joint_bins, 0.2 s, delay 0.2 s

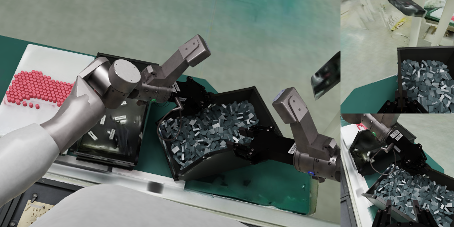R joints 63 63 -78 -97 59 17 28, 498 -125 144, 40 74 -54, 88 -47 0, 39. L joints -50 14 48 -60 -25 26 -34, 622 -57 107, 43 -77 -48, -87 -49 -1, 4. Camera -4 1 855, 60 3 -80, 19 -98 10

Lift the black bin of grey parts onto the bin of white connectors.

120 128 132 112 144 133 82 145 143 128 118 107 126 142 159 0
